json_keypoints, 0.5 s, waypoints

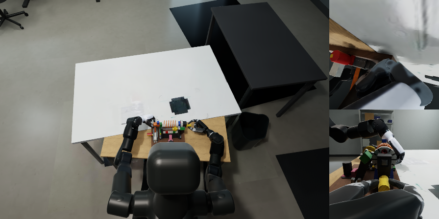R 521 -147 67, -3 100 1, 100 3 1, 16, tips -22 108 163, -23 145 179, -27 98 112, -47 103 114, -64 103 107. L 544 89 21, -37 -74 -56, 93 -27 -26, 0, tips 47 118 155, 48 146 158, 42 111 103, 62 113 95, 77 117 89. Camera -90 27 1272, 52 -1 -85, -1 -100 0
{"right": {"points": [525.3, -267.1, 66.3, 503.6, -147.7, 66.8, 539.3, -146.6, 67.3], "thumb": [-22.1, 108.1, 162.9], "index": [-23.2, 145.1, 179.3], "middle": [-27.1, 97.8, 112.3], "ring": [-46.5, 102.8, 113.6], "little": [-63.5, 102.9, 107.1]}, "left": {"points": [588.6, 177.5, 87.9, 553.4, 85.9, 18.1, 534.9, 91.2, 23.3], "thumb": [47.0, 118.4, 155.5], "index": [47.8, 145.7, 158.0], "middle": [42.0, 111.1, 102.6], "ring": [61.7, 113.1, 95.2], "little": [77.4, 117.3, 89.0]}}

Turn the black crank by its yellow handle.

{"right": {"points": [495.7, -268.8, 84.8, 481.9, -149.2, 85.3, 501.9, -148.5, 85.6], "thumb": [-22.1, 107.9, 163.0], "index": [-23.2, 145.4, 179.4], "middle": [-27.0, 97.9, 112.1]}, "left": {"points": [582.1, 180.8, 66.5, 546.1, 90.2, -4.3, 527.7, 95.1, 1.7], "thumb": [47.1, 117.7, 155.7], "index": [47.9, 146.3, 158.3]}}
